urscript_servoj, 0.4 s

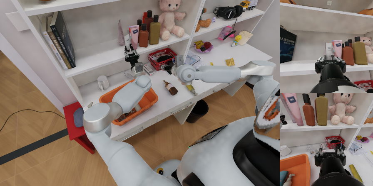R joints -5 32 -45 114 100 -9 74, 611 -318 268, 81 -30 -50, -33 -94 4, 65. L joints -9 -79 70 -69 -71 -25 -53, 776 -106 407, 94 -23 24, -23 -97 1, 29. Camera 86 246 895, 51 -33 -79, -55 -84 0
servoj([-0.0841, 0.5606, -0.7924, 1.9820, 1.7495, -0.1618, 1.2889]) # right
rq_move(93) # right
servoj([-0.1500, -1.3718, 1.2297, -1.2037, -1.2344, -0.4401, -0.9224]) # left
rq_move(182) # left

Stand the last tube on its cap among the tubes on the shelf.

rq_move(89) # right
servoj([-0.1069, -1.4319, 1.1955, -1.0498, -1.2343, -0.4567, -0.8397]) # left
rq_move(255) # left
